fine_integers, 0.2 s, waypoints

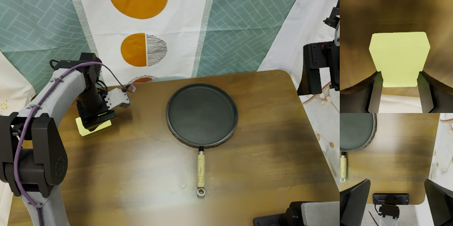R 275 -340 308, 46 1 -89, 0 -100 -1, 87. L 400 258 45, -2 0 -100, -97 -25 2, 52. Camera 27 43 755, 46 -7 -89, -14 -99 0
27491,-33954,30775,-30417,75,-7467,8700,39989,25757,4473,24784,-19113,-308,5245

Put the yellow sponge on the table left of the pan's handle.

27488,-33953,30778,-30417,76,-7468,8700,39710,25619,6009,24786,-19193,-155,4623
